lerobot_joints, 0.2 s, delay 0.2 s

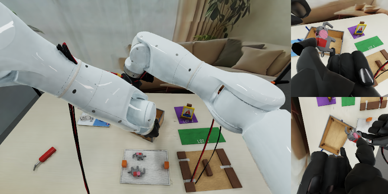R joints -4 -85 11 -56 -12 -39 71, 498 22 273, -42 -37 -83, -59 -58 56, 46, tips -15 -123 199, -13 -180 195, -20 -127 109, -5 -129 101, 11 -125 93. L joints -31 -87 48 -106 99 -32 7, 449 -5 216, 90 20 -39, -21 -58 -78, 42, tips -31 108 193, -31 161 188, -33 122 110, -15 126 104, -3 128 97. Camera 82 -11 704, 72 1 -70, 0 -100 -1
{"right_j1.pos": -4.1, "right_j2.pos": -84.7, "right_j3.pos": 10.7, "right_j4.pos": -56.0, "right_j5.pos": -11.5, "right_j6.pos": -38.6, "right_j7.pos": 70.7, "right_grip.pos": 48, "right_thumb_x.pos": -15.5, "right_thumb_y.pos": -123.4, "right_thumb_z.pos": 198.7, "right_index_x.pos": -13.1, "right_index_y.pos": -179.9, "right_index_z.pos": 195.1, "right_middle_x.pos": -19.7, "right_middle_y.pos": -127.0, "right_middle_z.pos": 109.5, "right_ring_x.pos": -4.9, "right_ring_y.pos": -129.2, "right_ring_z.pos": 101.3, "right_little_x.pos": 11.0, "right_little_y.pos": -124.5, "right_little_z.pos": 92.6, "left_j1.pos": -30.7, "left_j2.pos": -86.9, "left_j3.pos": 48.0, "left_j4.pos": -106.3, "left_j5.pos": 98.6, "left_j6.pos": -31.6, "left_j7.pos": 7.0, "left_grip.pos": 44, "left_thumb_x.pos": -30.9, "left_thumb_y.pos": 107.6, "left_thumb_z.pos": 192.7, "left_index_x.pos": -30.9, "left_index_y.pos": 160.5, "left_index_z.pos": 188.1, "left_middle_x.pos": -33.4, "left_middle_y.pos": 122.1, "left_middle_z.pos": 109.8, "left_ring_x.pos": -14.8, "left_ring_y.pos": 125.9, "left_ring_z.pos": 104.4, "left_little_x.pos": -2.9, "left_little_y.pos": 128.2, "left_little_z.pos": 97.2}

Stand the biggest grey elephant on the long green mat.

{"right_j1.pos": -4.0, "right_j2.pos": -84.2, "right_j3.pos": 10.2, "right_j4.pos": -56.7, "right_j5.pos": -11.5, "right_j6.pos": -38.3, "right_j7.pos": 70.4, "right_grip.pos": 49, "right_thumb_x.pos": -15.4, "right_thumb_y.pos": -123.4, "right_thumb_z.pos": 198.7, "right_index_x.pos": -13.1, "right_index_y.pos": -179.9, "right_index_z.pos": 195.1, "right_middle_x.pos": -19.7, "right_middle_y.pos": -127.1, "right_middle_z.pos": 109.4, "right_ring_x.pos": -5.0, "right_ring_y.pos": -129.3, "right_ring_z.pos": 101.2, "right_little_x.pos": 10.9, "right_little_y.pos": -124.6, "right_little_z.pos": 92.5, "left_j1.pos": -31.7, "left_j2.pos": -87.9, "left_j3.pos": 48.7, "left_j4.pos": -106.0, "left_j5.pos": 98.1, "left_j6.pos": -31.6, "left_j7.pos": 7.0, "left_grip.pos": 28, "left_thumb_x.pos": -31.0, "left_thumb_y.pos": 107.6, "left_thumb_z.pos": 192.7, "left_index_x.pos": -31.0, "left_index_y.pos": 160.7, "left_index_z.pos": 188.2, "left_middle_x.pos": -33.5, "left_middle_y.pos": 122.1, "left_middle_z.pos": 109.8, "left_ring_x.pos": -14.8, "left_ring_y.pos": 125.9, "left_ring_z.pos": 104.4, "left_little_x.pos": -2.9, "left_little_y.pos": 128.2, "left_little_z.pos": 97.2}
